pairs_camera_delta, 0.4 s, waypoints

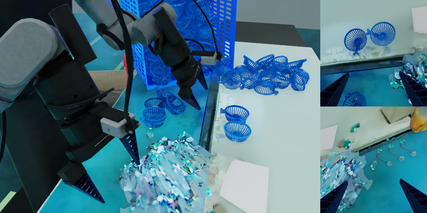R -76 139 515, 47 84 26, -55 51 -65, 103. L 138 -31 865, 58 71 40, -33 65 -69, 103. Camera 599, 0 -83 -55

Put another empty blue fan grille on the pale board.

R: position x=+0 y=+0 z=+0 | L: position x=-83 y=-25 z=+113 rotation rx=-6.7 ry=-11.0 rz=+0.8 grip=+1
